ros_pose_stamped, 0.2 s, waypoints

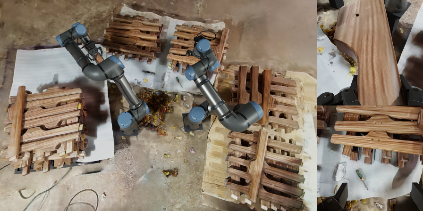R 397 -289 470, 42 -7 -90, -20 -98 -1, 88. L 527 477 308, -58 -40 -71, -57 82 1, 57. Camera -421 54 1612, 36 -3 -93, -8 -100 0
right_pose: {position: {x: 0.3965, y: -0.2890, z: 0.4704}, orientation: {x: 0.970, y: -0.097, z: 0.220, w: 0.015}}
right_gripper: {position: 0.0876}
left_pose: {position: {x: 0.5273, y: 0.4769, z: 0.3076}, orientation: {x: 0.279, y: -0.882, z: 0.111, w: 0.363}}
left_gripper: {position: 0.0566}

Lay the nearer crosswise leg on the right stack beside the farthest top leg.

right_pose: {position: {x: 0.4230, y: -0.2109, z: 0.4404}, orientation: {x: 0.948, y: -0.274, z: 0.159, w: 0.042}}
left_pose: {position: {x: 0.5474, y: 0.3548, z: 0.2976}, orientation: {x: 0.371, y: -0.847, z: 0.149, w: 0.349}}
left_gripper: {position: 0.0171}
